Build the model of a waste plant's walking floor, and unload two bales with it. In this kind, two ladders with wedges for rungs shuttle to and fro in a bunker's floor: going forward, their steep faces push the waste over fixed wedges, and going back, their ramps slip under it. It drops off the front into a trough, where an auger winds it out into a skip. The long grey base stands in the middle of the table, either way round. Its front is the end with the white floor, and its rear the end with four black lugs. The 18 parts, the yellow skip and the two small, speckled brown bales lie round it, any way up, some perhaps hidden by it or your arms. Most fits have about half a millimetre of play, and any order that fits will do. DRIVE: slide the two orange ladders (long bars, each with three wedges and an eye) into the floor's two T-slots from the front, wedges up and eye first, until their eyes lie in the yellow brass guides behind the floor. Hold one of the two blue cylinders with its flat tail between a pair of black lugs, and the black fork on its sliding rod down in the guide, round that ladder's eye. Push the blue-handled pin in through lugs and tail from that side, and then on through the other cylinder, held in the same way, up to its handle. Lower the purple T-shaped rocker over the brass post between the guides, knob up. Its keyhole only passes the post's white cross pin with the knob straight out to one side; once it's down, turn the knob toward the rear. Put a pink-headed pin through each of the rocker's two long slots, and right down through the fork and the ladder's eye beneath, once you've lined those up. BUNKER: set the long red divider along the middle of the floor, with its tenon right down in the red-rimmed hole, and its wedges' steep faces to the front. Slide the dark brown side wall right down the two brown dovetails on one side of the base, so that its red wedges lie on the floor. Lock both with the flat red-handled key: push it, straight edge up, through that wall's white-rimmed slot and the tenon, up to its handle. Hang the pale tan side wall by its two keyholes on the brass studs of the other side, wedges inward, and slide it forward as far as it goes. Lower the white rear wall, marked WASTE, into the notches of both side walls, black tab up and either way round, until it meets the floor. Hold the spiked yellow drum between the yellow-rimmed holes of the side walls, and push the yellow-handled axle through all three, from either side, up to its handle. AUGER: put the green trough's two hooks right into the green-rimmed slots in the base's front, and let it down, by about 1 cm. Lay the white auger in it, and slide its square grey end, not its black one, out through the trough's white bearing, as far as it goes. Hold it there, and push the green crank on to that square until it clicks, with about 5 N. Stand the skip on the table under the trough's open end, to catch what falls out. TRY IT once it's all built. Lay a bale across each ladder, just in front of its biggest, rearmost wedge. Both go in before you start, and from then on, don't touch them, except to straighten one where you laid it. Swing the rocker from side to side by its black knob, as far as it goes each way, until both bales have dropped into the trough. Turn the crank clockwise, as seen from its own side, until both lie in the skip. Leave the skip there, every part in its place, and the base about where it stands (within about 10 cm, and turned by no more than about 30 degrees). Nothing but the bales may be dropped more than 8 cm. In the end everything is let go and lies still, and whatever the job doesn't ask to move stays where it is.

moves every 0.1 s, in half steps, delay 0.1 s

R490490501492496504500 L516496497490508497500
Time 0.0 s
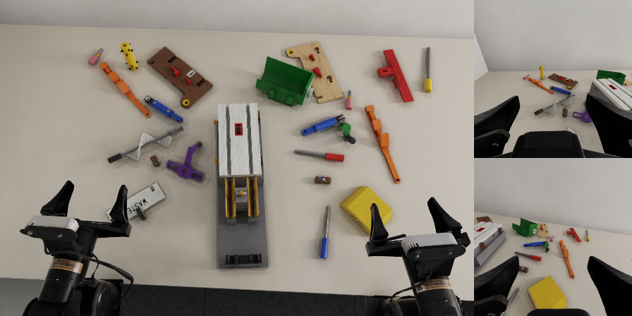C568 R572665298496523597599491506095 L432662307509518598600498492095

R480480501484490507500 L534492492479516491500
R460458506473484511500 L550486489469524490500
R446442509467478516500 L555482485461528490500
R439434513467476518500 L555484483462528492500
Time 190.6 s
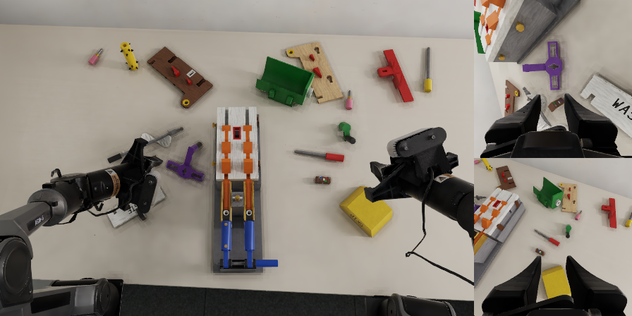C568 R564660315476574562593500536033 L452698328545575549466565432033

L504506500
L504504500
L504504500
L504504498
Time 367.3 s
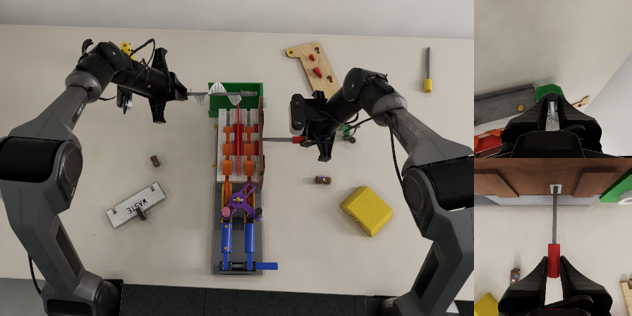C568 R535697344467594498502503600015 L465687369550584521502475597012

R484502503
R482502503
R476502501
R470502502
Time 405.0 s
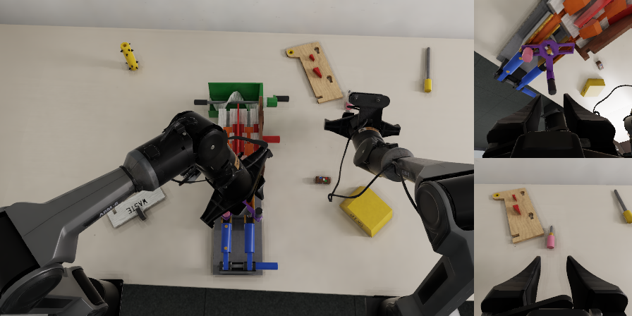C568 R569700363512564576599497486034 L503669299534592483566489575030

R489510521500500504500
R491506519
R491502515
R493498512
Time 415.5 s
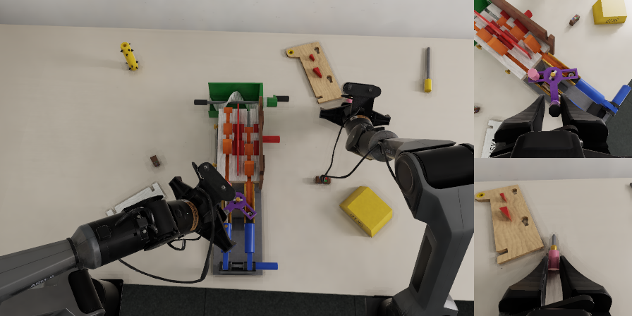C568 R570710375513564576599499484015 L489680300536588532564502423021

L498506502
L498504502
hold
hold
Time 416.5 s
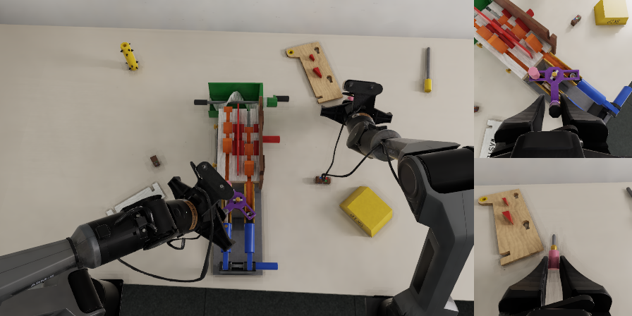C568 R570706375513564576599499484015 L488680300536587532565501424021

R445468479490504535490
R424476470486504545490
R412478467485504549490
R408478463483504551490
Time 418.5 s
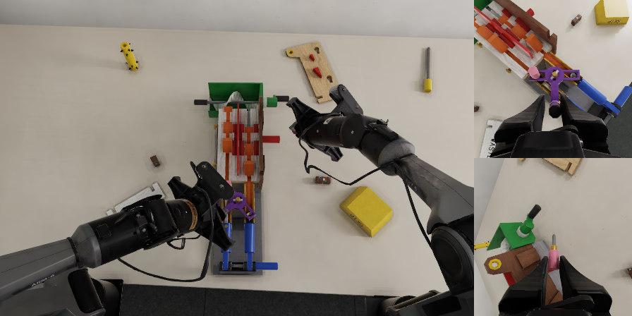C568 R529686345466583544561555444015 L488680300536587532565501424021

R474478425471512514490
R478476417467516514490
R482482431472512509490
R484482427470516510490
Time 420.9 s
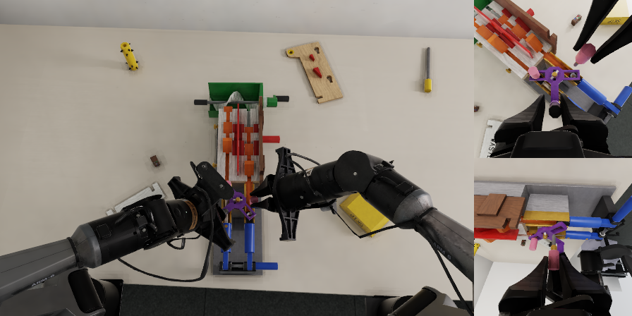C568 R505672301436577504499504400015 L488680300536587532565501424021

R489518483494498502490
R491514484494498502490
R495508484494496500490
R495506484494496500490
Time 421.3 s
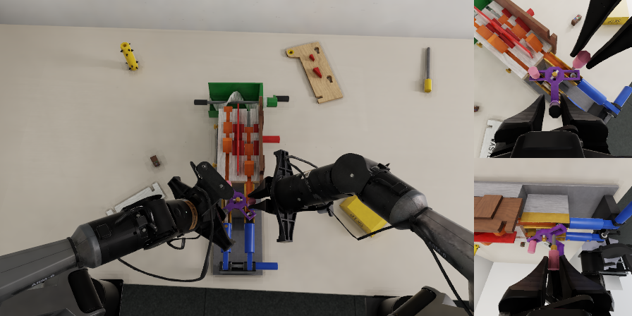C568 R504674301435576504498503400015 L488680300536587532565501424021

R495506484494496500490
R495506484494496500490
R497504486494498500490
R497504490
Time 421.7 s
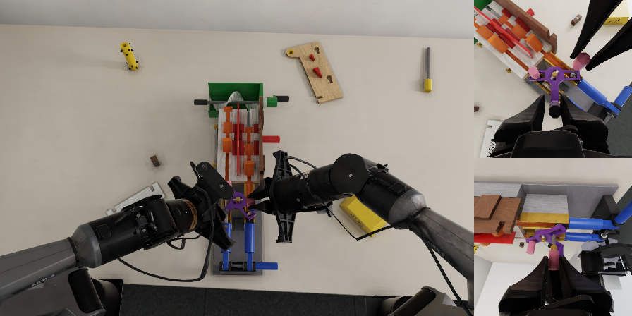C568 R503674301435576503498502400015 L488680300536587532565501424021

R500502492
R500502494
R500500496
hold
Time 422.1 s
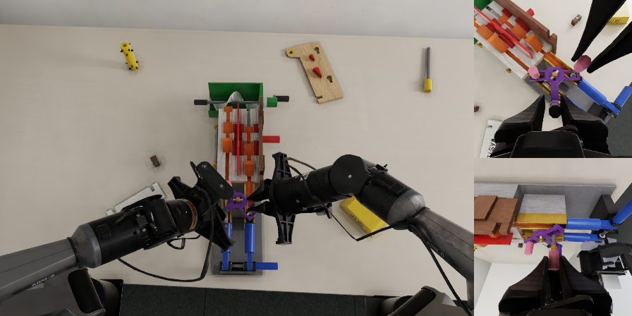C568 R503675300435576502498501400015 L488680300536587532565501424021

hold
hold
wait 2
R500504500502498496490
R498510498501498490490
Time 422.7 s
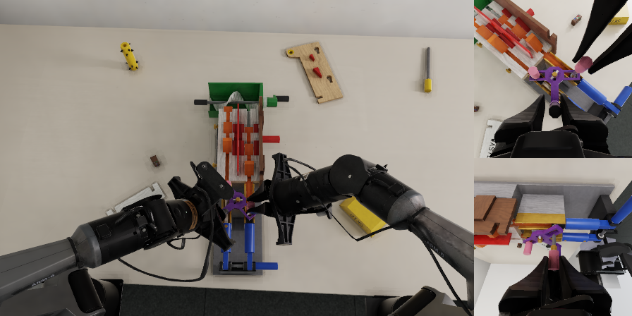C568 R503675299435576501499501400015 L488680300536587532565501424021

R498514498501498490490
R498512504504500492490
R501510510506502496490
R501514510506502498490
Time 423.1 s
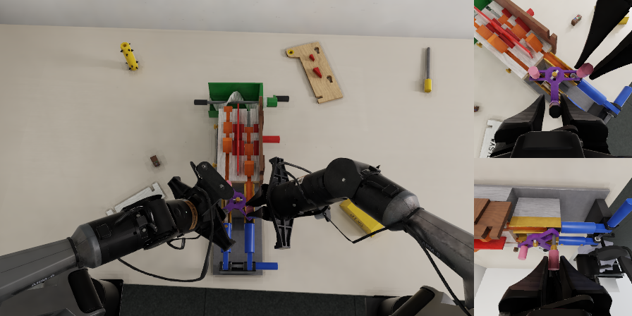C568 R503677298438579500500500400015 L488680300536587532565501424021

R503510510
R502510506
R502506506
R500504506
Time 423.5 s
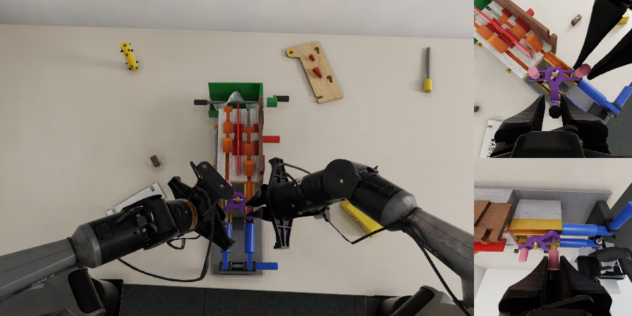C568 R503678298439579500500501400015 L488680300536588532565501424021

R500504504
R500502504
R502502504
R502500504
R500500504
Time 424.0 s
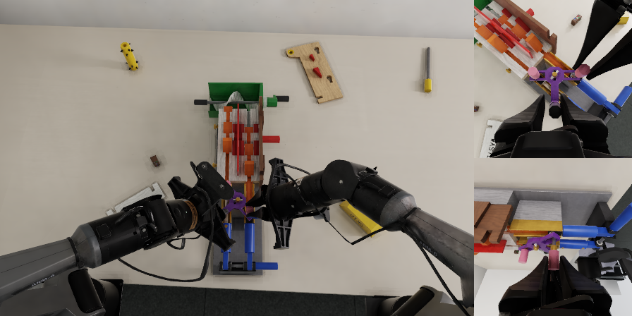C568 R503678298439579501500501400015 L488680300536588532565501424021

hold
hold
hold
hold
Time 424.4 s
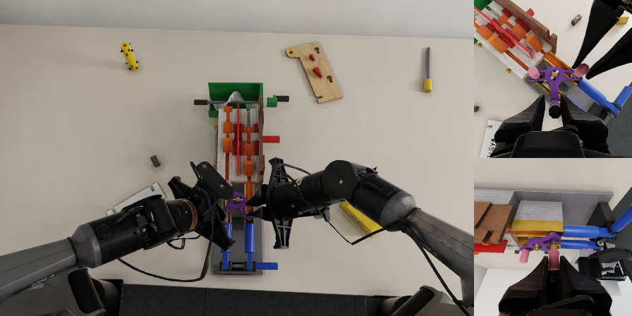C568 R503679298439579501500501400015 L488680300536588532565501424021

R500500502498500502490
R500502504498502504490
R498504502
R500506502
R502508504
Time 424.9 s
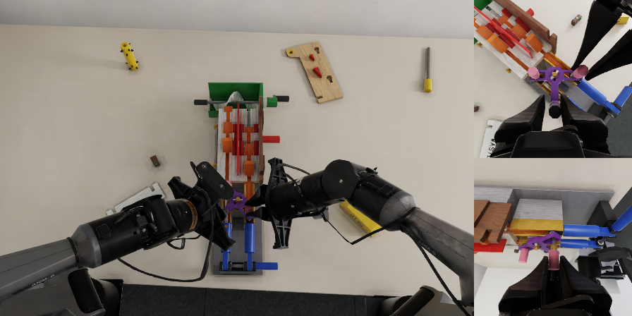C568 R502679298438578501500501400015 L488680300536588532565501424021

R504508502
R504508502
R504510502
R502512502
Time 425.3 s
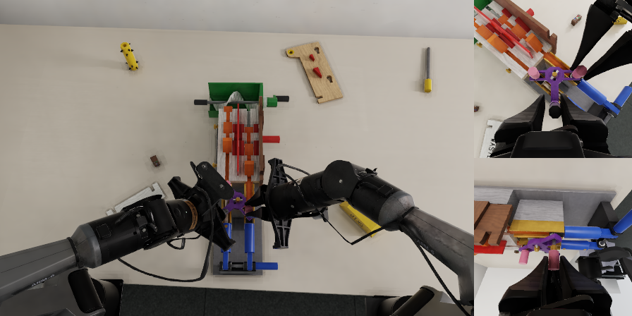C568 R502680299437578501500502400015 L488680300536588532565501424021

R502514500
R502512500
R500508500
hold
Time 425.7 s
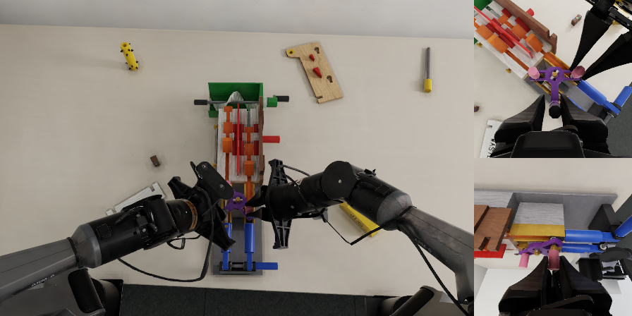C568 R503681299438578501500501400015 L488680300536588532565501424021

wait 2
R500506500
R500510500498502496490
R500512500
R500512502
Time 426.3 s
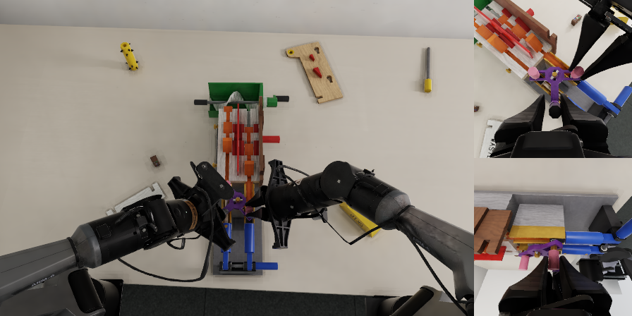C568 R503682299438579501499501400015 L488680300536588532565501424021

R500512502
R500512500
R502508500
R502506500
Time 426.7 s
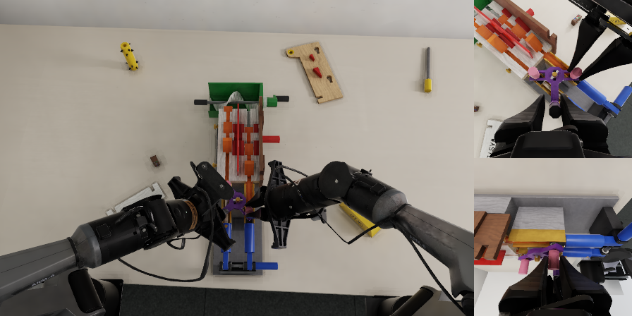C568 R503684299439579501498500400015 L488680300536588532565501424021

R502506500
R502506500
R502506500
R502506500
R502506500
R502504500
R502504500
R502504500
R502504500
R502504500
R502504500
R502504502500500500514
R500502502500500500514
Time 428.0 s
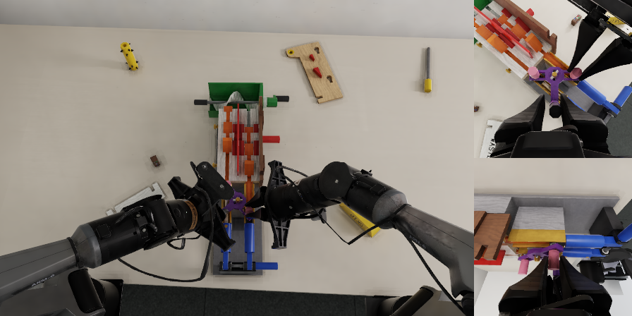C568 R503684299438579501499500400016 L488680300536588532565501424021

R500502500500500500511
R498496500
R498494498
R498492498
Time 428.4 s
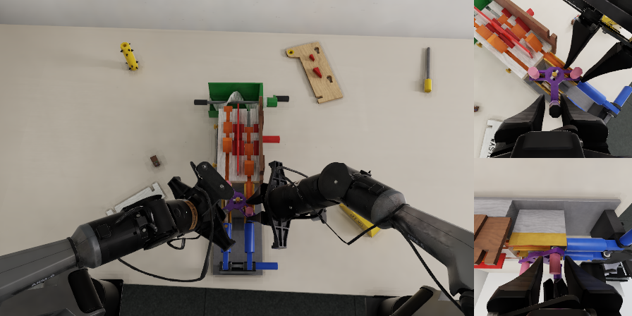C568 R503685300439579502498501400028 L488680300536588532565501424021

R498494498
R498494500
R498494500
R498494500
R498494500
R498494500
R498496500
R498496500
R498496500
R498496500
R500496500
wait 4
R510488501500500500540 L496486494
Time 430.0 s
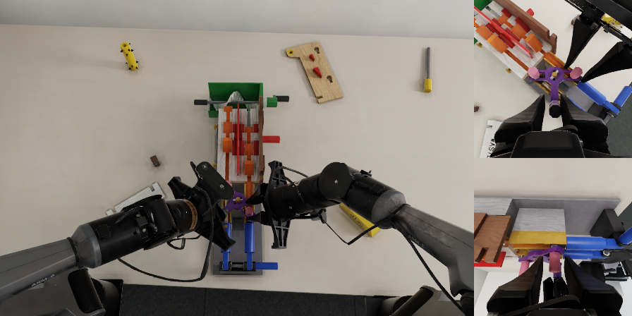C568 R503684299439579502498501400028 L488680300536588532565501424021

R520476501500502500540 L489474489
R528468501500502500540 L485462483
R532466502500502498521 L485452481
R535468516506494496509 L487448483
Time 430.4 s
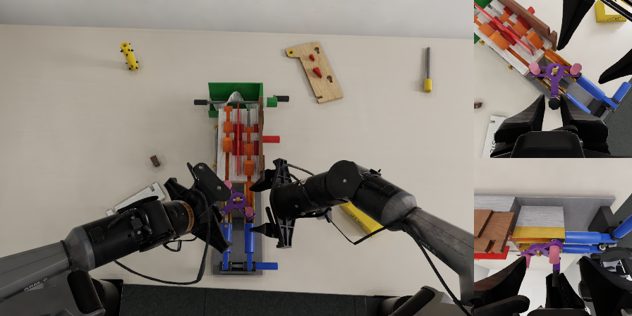C568 R505680299438578502498501400079 L486678299535588532565502424021

R536470528514488493500 L489446483
R533478548523478489500 L487442483496496492500
R529486561531472486500 L487440481491490490500
R528494571535468484500 L493448484483482483500
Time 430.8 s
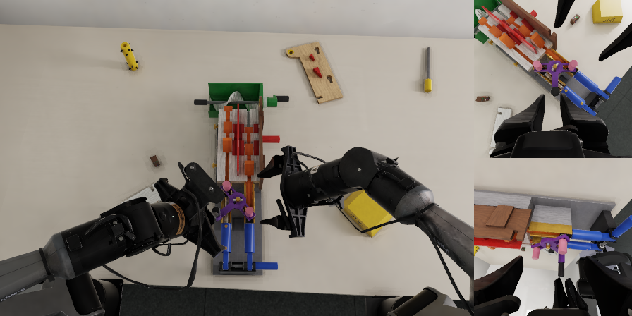C568 R509674304439579504505509401084 L483672296534589531565501424021

R526506573533466482500 L497456488477474477500
R528510575531464480500 L504464496472470471500
R528512575531464480500 L510466499472470469500
R530514575531464478500 L514464505474470467500
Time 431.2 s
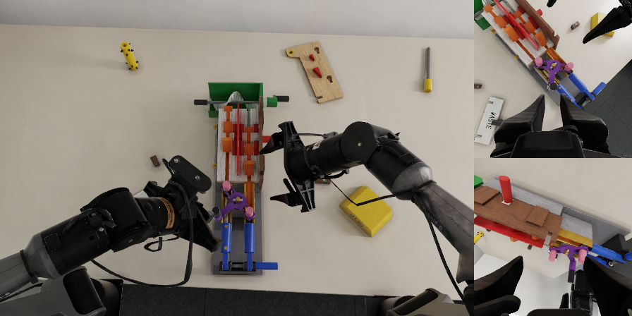C568 R512672316444582509524527407084 L482667295539589525575486435021

R532516574531464478500 L519464509476470467500
R534520576531464478500 L519460515478470467500
R536520578531464478500 L521458521480470465500
R538522578529464476500 L521454527482470463500
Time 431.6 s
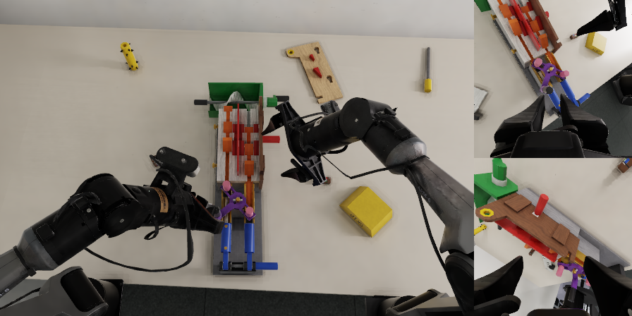C568 R516673328450586514545539419084 L484664297547586520582466454021

R538522578529464474500 L522452533484470463500
R542524576527464475500 L520450539486468463500
R544524576527464475500 L516448543488468463500
R546526576525462473500 L515446547490468460500
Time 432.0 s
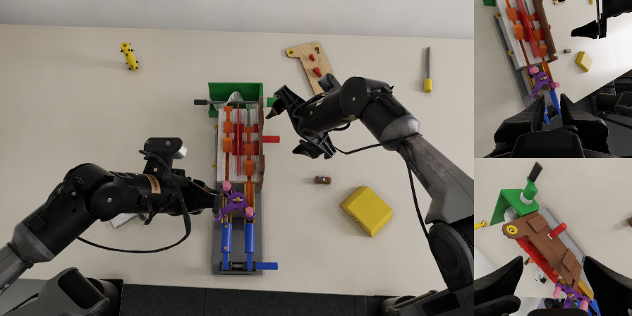C568 R521675340457588518563544437084 L485659301558579521581447474021

R548526578525462473500 L511444550490468460500
R550528577525462473500 L509442552492468460500
R554530577524462471500 L505438554492468462500
R556530575522462471500 L499434556494468462500
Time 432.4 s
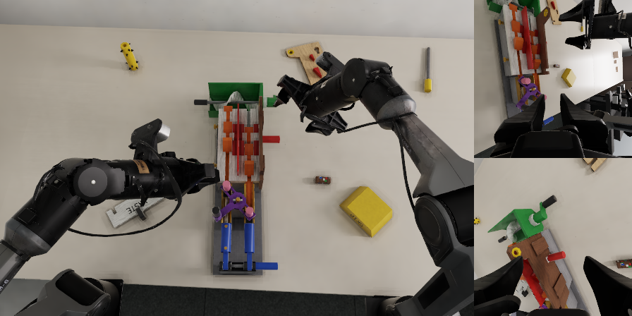C568 R528678352464591522580542457084 L486653309568569527572431493021

R558530573520462469500 L495430556496468460500
R560532573520462469500 L498448540499478472500
R562534571518462469500 L501464524503490484500
R566536571518462467500 L505476512504498492500
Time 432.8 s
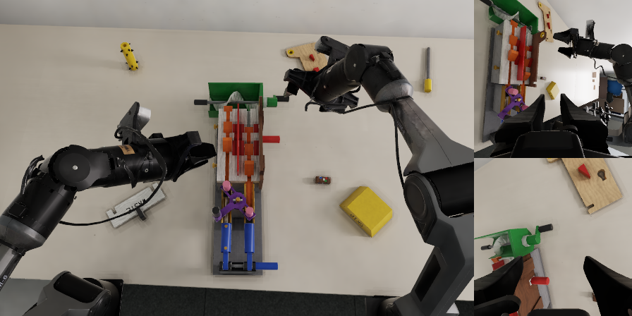C568 R535682363472592526592533480084 L485646316573558535560420508021

R568538570516462467500 L504482506504500494500
R570540568516462467500 L504484504504500496500
R570542566514464467500 L504484504
R550532545511474475500 L504488502
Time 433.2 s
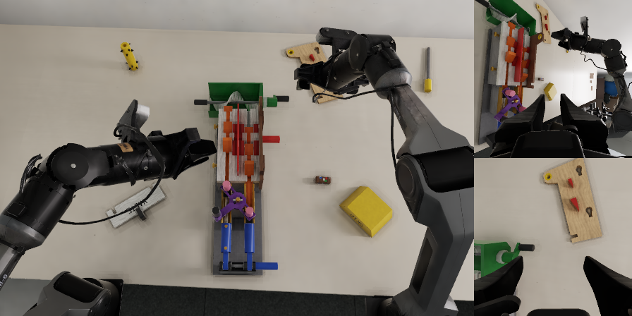C568 R545687374481593530598519503084 L485645317574557536559419507021

R546532542509478477500 L502492502
R542530540507480480500 L502496500
R542532542507480482500
R540530536507484484500
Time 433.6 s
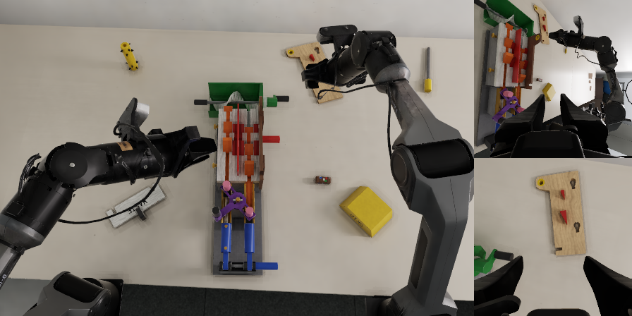C568 R551691380487594532598509516084 L485644317575556536558419507021

R529522522505490488500
R521522519504494492500
R515522519504496494500
R513524521506496494500
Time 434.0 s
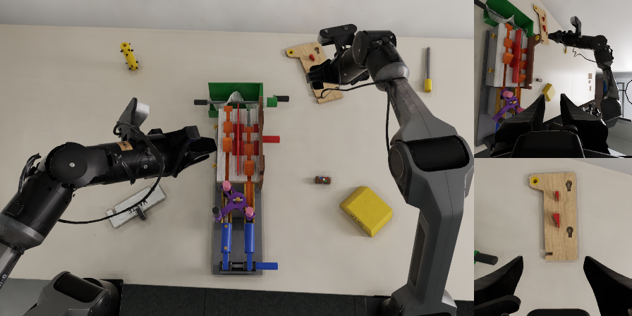C568 R554694382489594531597504522084 L485644317575556536558419507021

R515524521506496494500
R515522521506496496500
R513522521506496496500
R513522521504498496500
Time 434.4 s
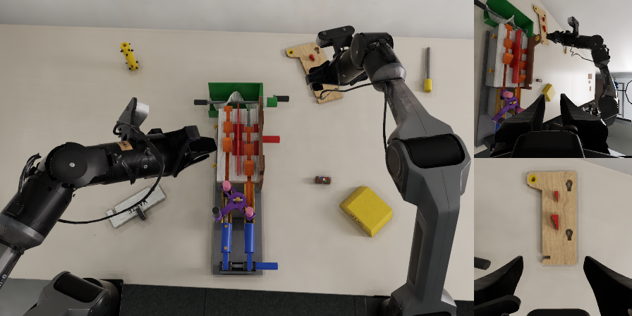C568 R555697384490594532597502524084 L485643317574556537558419507021

R513516517
R513512513
R513508509
R513506509
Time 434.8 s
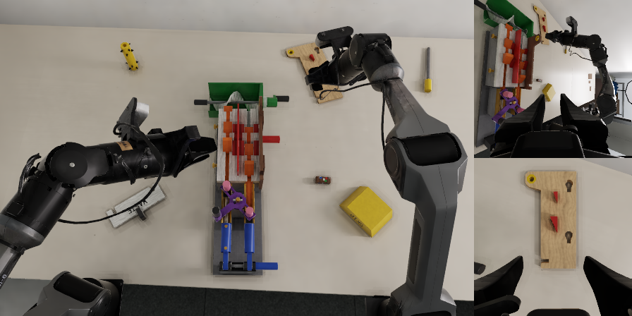C568 R555699385490594532597502525084 L485643317574556537558419507021

R513508509
R513508509
R511506509
R506502508
R502500504
hold
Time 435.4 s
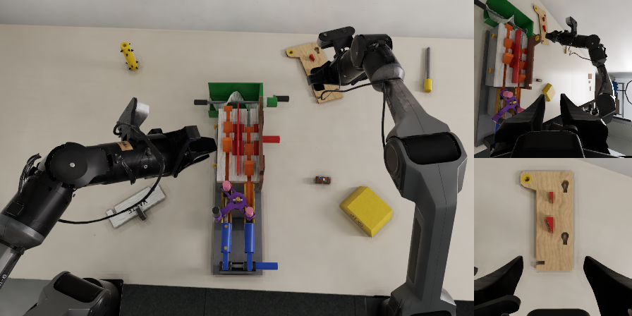C568 R556700386491594533597500525084 L485643317575556537558419507021

hold
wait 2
R498518506500498500500
R497532512
R499530512500496500500
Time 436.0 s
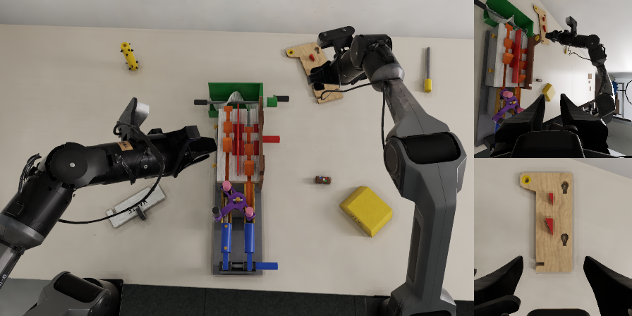C568 R556701387491594533597500525084 L485643317575556537558419507021

R497530510
R497526510
R497516510
R496516508
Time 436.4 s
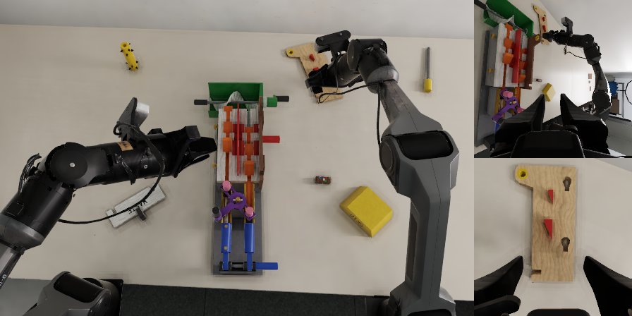C568 R556706388491594533596499527084 L485643317575556537558419507021

R496516506
R496516508
R494518506
R494516506
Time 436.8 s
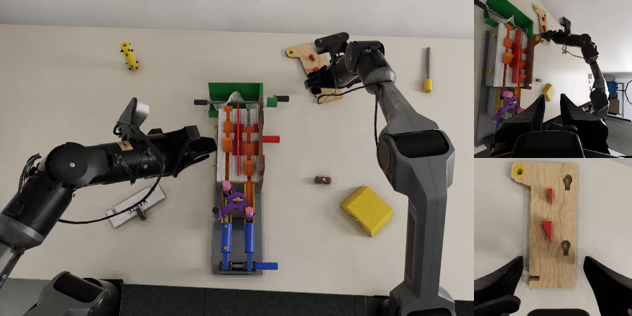C568 R556709390492594533596499527084 L485643317575556537558419507021

R494516506
R494512506
R494508504
R494502502
